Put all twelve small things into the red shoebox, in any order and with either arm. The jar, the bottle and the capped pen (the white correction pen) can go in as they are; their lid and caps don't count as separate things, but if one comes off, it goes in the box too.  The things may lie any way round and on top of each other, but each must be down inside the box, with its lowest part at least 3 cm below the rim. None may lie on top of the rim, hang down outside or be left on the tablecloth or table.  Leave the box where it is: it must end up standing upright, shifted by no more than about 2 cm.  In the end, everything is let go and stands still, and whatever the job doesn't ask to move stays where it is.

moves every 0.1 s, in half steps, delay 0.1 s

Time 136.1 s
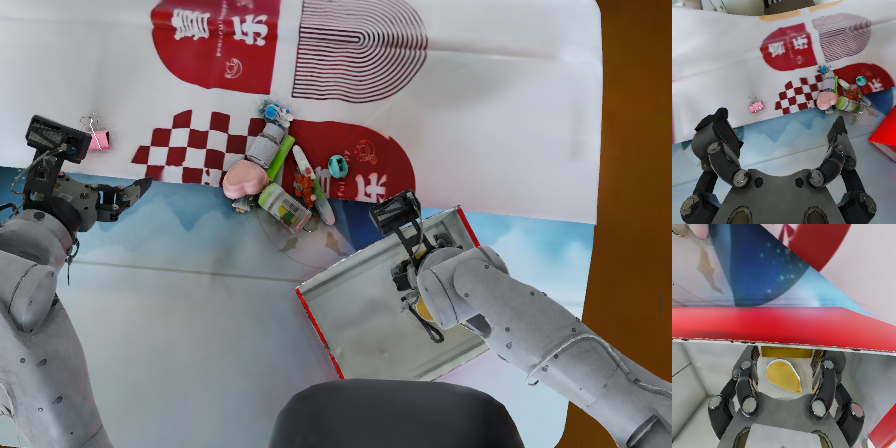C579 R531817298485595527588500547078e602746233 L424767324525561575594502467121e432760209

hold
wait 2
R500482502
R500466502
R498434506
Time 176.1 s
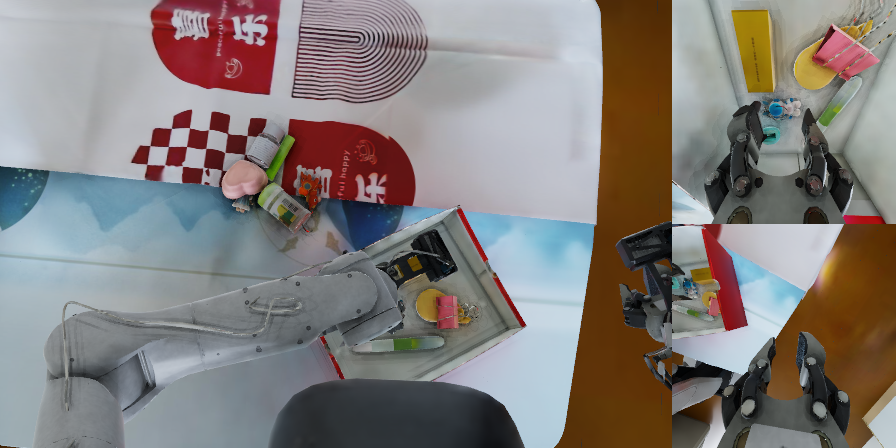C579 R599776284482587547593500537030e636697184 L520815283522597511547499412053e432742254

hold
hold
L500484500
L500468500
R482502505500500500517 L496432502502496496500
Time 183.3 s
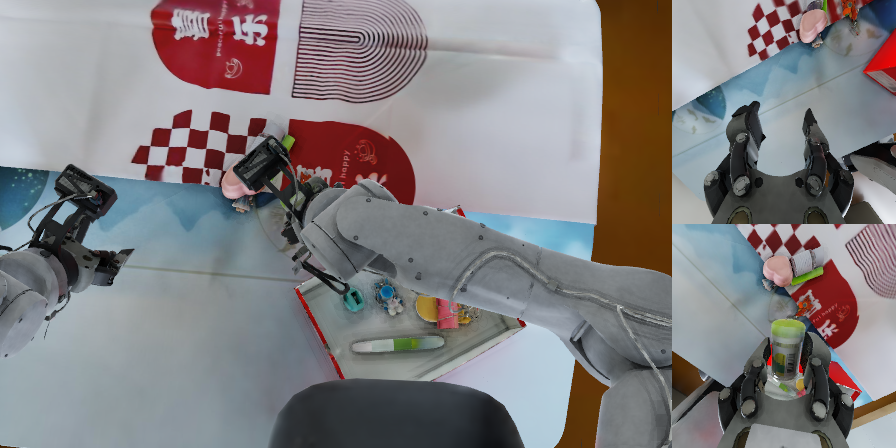C579 R491782309473591530573500568043e581717264 L424776297525586543587500450054e373681212

R599466427500522502490
R589474432498522502490
R572514449500522500490
R557552460500524500490
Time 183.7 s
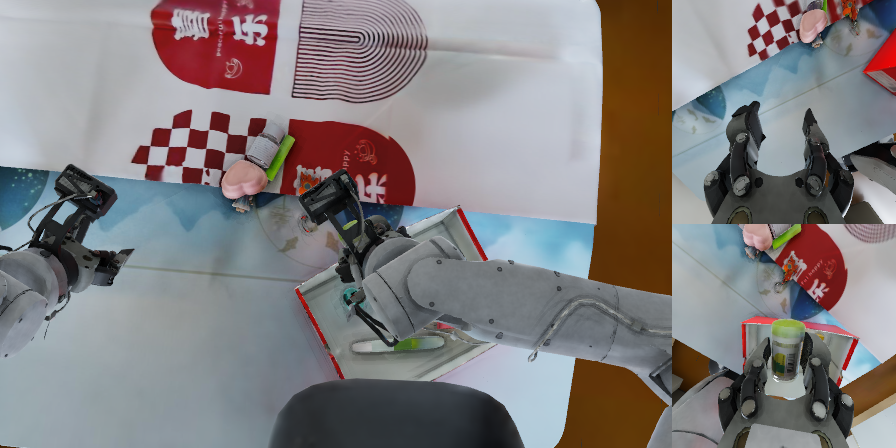C579 R509776296478591535584500555043e599718256 L424776297525586543587500450054e373681212

R536600467496514500490
R524624474
R515618481e498578450
R509600485e491572453
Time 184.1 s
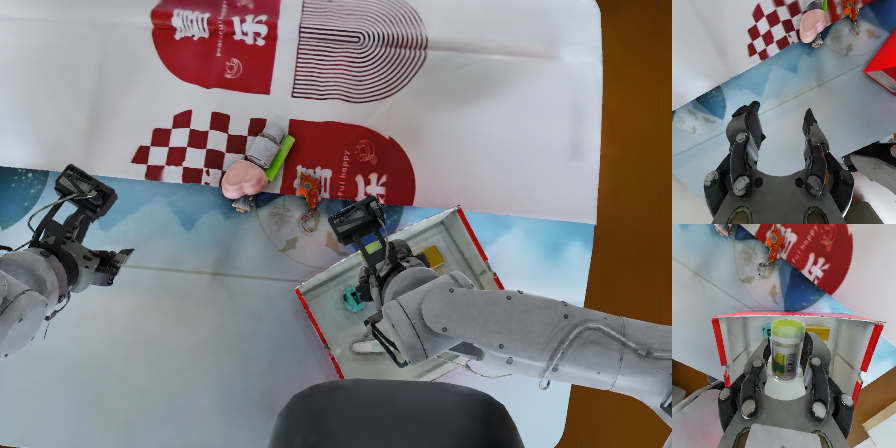C579 R516793292480591537588500548043e604727249 L424776297525586543587500450054e373681212

R501576488
R499558490
R498538496
R498532494
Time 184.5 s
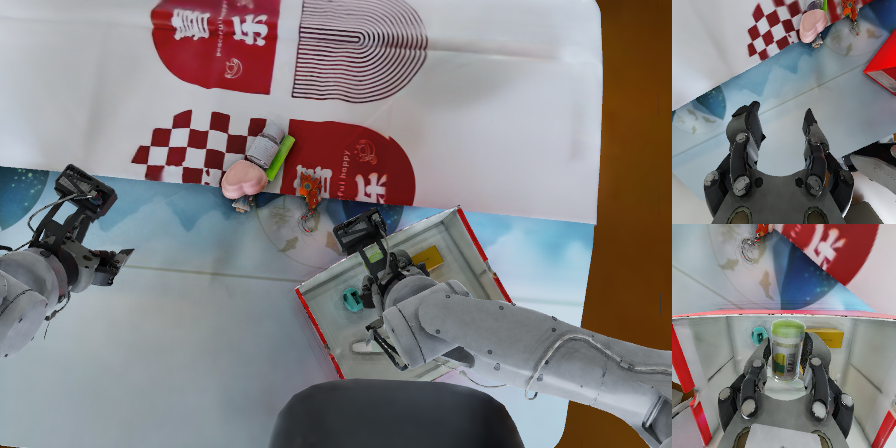C579 R517807291481591536588500547043e603736243 L424776297525586543587500450054e373681212

R496518496500500500514e493522483
R496508494500500500513e495520486
R494502494500500502511
R496502494
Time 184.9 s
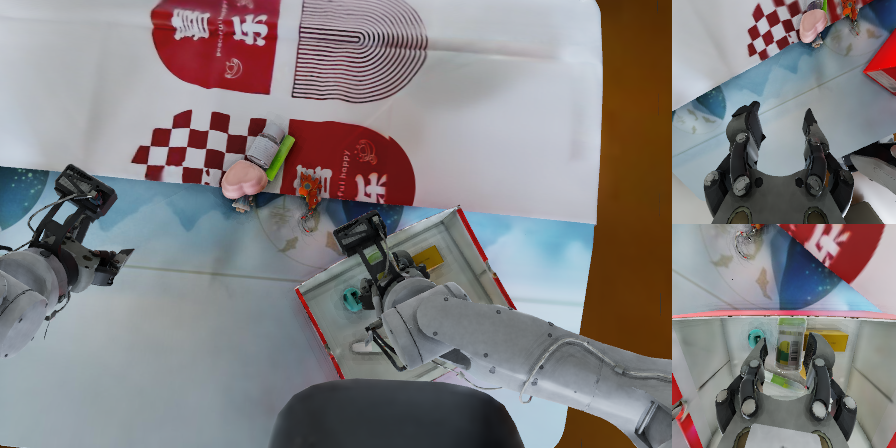C579 R517810291481591536588500547054e602739241 L424776297525586543587500450054e373681212

R496502496
hold
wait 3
R500482500
R500464500
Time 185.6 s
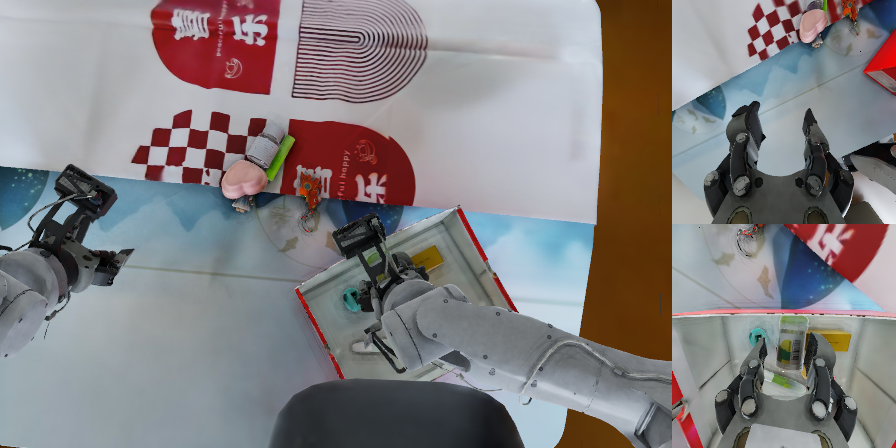C579 R517810290480591536588500547055e602739241 L424776297525586543587500450054e373681212

R499428508
R497402512500502500500
R484394531504512502500e486482529
R473400544508518503500e468486534
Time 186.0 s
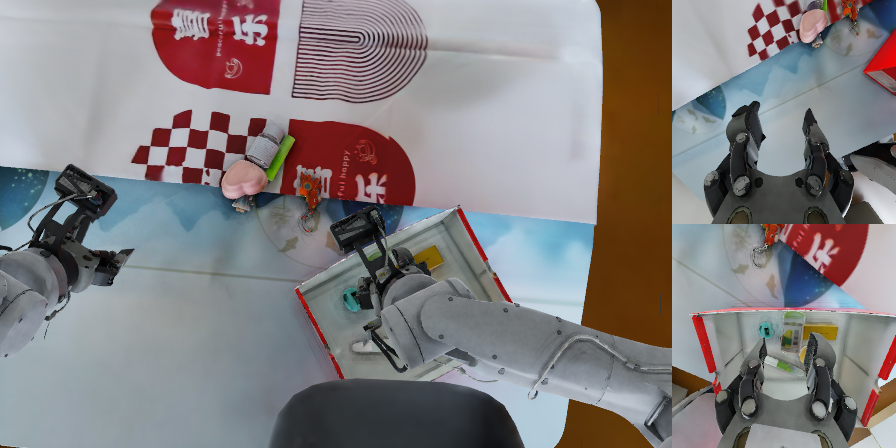C579 R516796291482592536589500545055e602734245 L424776297525586543587500450054e373681212

R450436559508520505500
R439468574508520505500
R434512585506520502500
R425538593506518502500
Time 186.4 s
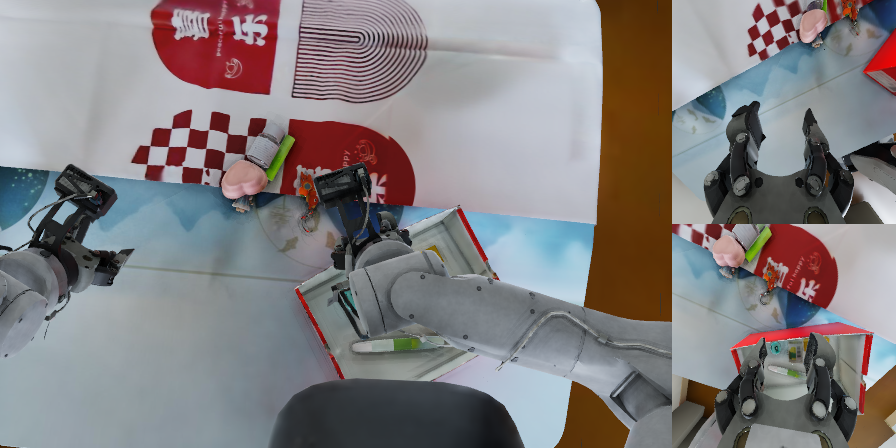C579 R507786305486589543595500532055e590734252 L424776297525586543587500450054e373681212

R425556589504516502500
R426562583502516502500e372540491
R439564564502514500500e383538480
R449566542500514502500
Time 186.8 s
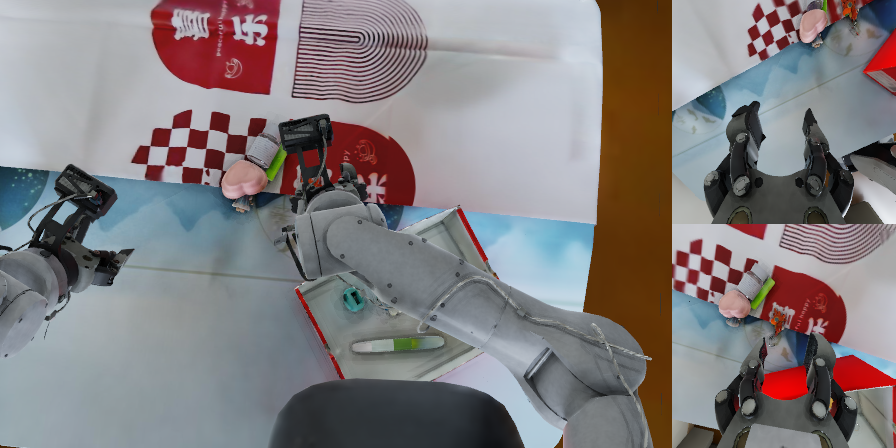C579 R494796324490587549598499521055e569739253 L424776297525586543587500450054e373681212

R468554522498508502500
R485542507
R496522502
R498510498e491508491
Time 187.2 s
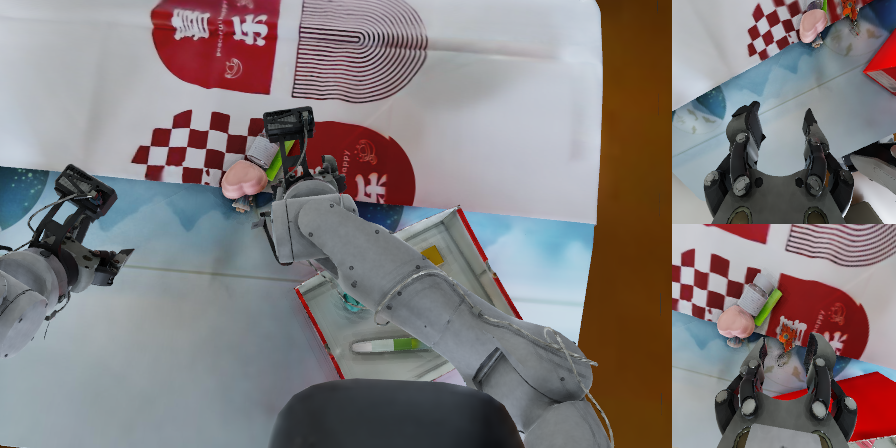C579 R489805329492586550599500516055e557742251 L424776297525586543587500450054e373681212

Re492506493
R498504496
hold
hold
